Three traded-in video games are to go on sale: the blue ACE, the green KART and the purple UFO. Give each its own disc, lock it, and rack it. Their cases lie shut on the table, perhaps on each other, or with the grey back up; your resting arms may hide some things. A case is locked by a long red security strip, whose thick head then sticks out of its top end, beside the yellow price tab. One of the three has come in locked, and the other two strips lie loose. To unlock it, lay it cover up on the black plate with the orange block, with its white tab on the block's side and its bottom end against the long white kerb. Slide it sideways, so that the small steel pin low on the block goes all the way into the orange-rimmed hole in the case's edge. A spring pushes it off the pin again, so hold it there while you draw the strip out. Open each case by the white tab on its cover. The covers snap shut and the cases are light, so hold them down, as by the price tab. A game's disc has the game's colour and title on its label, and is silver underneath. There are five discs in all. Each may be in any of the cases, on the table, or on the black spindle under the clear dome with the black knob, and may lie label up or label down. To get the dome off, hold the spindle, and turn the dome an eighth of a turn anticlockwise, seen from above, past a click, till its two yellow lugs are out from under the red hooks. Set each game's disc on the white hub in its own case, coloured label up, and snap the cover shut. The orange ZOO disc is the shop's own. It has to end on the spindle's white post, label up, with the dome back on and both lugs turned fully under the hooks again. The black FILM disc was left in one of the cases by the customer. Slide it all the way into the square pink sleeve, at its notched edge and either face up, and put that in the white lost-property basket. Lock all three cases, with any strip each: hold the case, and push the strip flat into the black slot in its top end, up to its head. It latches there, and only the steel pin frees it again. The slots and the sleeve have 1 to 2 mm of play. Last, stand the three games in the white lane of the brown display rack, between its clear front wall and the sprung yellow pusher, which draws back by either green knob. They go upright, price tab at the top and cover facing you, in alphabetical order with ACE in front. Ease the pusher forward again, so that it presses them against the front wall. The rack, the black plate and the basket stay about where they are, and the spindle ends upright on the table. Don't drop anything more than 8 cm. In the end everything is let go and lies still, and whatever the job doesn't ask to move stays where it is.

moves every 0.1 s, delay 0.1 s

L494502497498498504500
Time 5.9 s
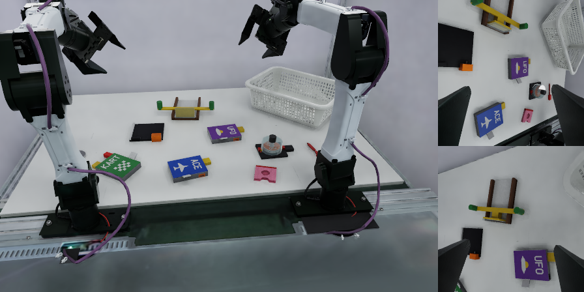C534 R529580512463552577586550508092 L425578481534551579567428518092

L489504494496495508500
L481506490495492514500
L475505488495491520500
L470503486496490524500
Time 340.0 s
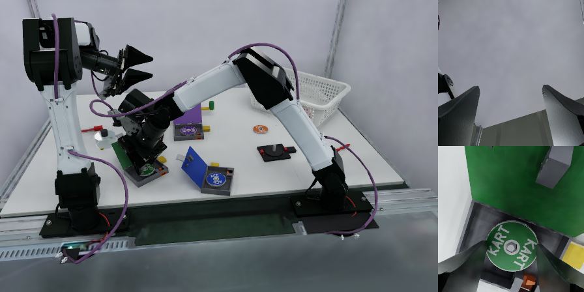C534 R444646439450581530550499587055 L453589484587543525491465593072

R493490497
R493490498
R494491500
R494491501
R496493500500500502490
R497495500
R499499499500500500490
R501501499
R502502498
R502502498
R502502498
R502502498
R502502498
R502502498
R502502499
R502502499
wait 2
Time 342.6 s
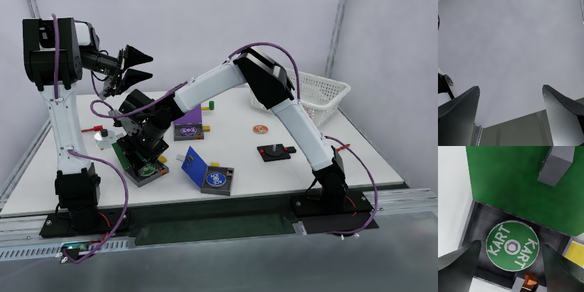C534 R444647438449581530550499587068 L453589484587543525491465593072

hold
R502497500
R503493499499500498500
R503485499
R502477499
R505465499499500500500
R510457499500500499500
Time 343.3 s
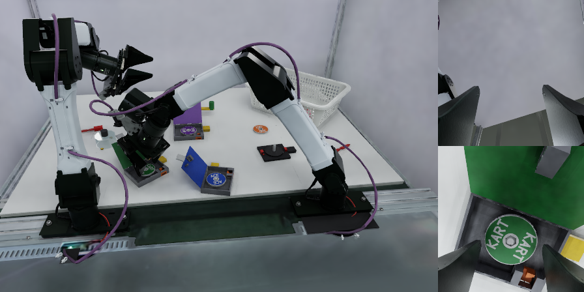C534 R446645438452583529550498587068 L453589484587543525491465593072

R521446501500499498506
R530441504500499497506
R542443512500498495507
R549448518500497493500
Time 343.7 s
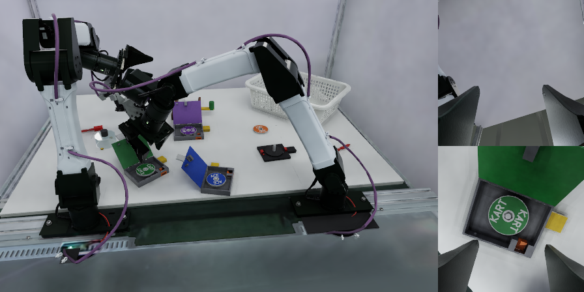C534 R451631437453583529549497587073 L453589484587543525491465593072

R550462524499497492505
R549475526499496492500
R545485522498495492500
R544493519497495492500
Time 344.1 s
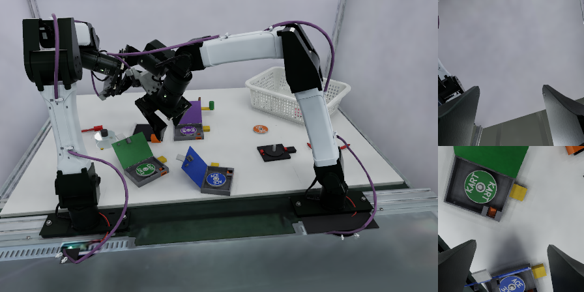C534 R464617445456584531548493587078 L453589484587543525491465593072

R546500518496494491500
R547505519496495491500
R546507521495495492500
R544508521495495493500
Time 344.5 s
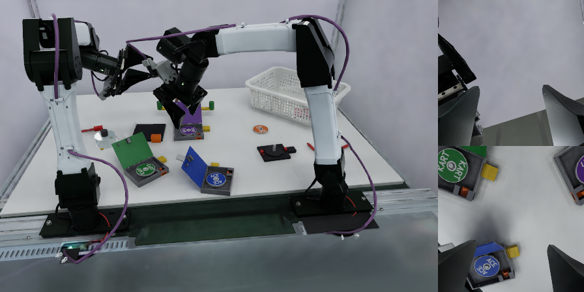C534 R476614453460587530546490588078 L453589484587543525491465593072

R543508521495494493500
R542510521495494494500
R542512520495493494500
R541514520494494495500
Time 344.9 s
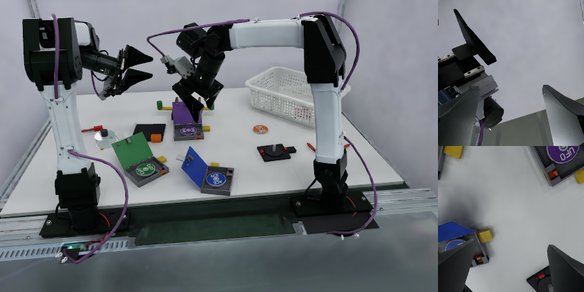C534 R489614462464589529545489589078 L453589484587543525491465593072

R529512512495494496500
R528513511494494497500
R529514512494494497500
R535516517493494497500
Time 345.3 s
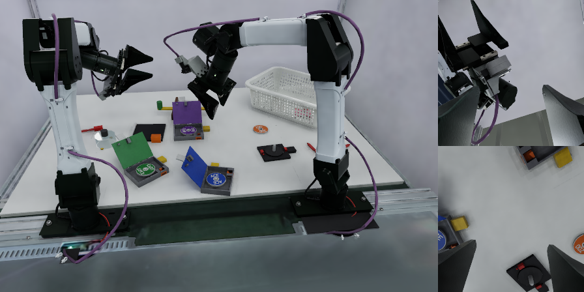C534 R499616469467590527542488590078 L453589484587543525491465593072

R529513513494496498500
R528515513494496498500
R527518511493494499500
R532521515493494499500
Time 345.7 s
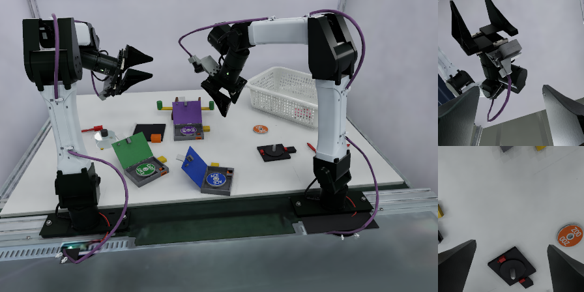C534 R508618477469592526542489590078 L453589484587543525491465593072

R527520511493496499500
R526522513493496499500
R523525513493495500500
R527530516492494500500
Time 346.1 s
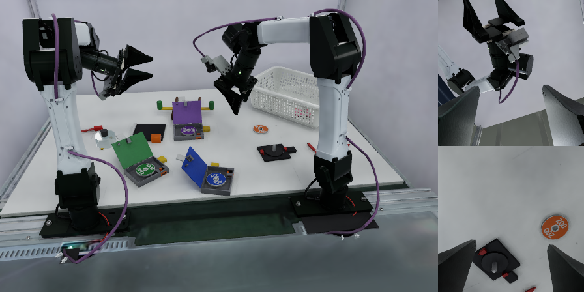C534 R517619483470592525541489591078 L453589484587543525491465593072

R522530512492496500500
R522535514491496500500
R520536514492496501500
R523539519492496502500
